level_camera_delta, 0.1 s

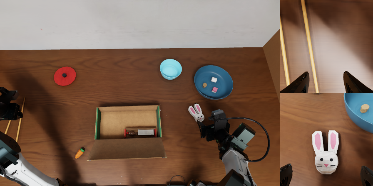R 316 820 229, -24 58 78, 96 0 29, 80. L -556 814 245, 5 100 4, 100 -5 2, 40. Camera 896, 1 91 41, 100 -1 0

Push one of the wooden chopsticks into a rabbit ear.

R500500500500500500501 L475508477494492505499
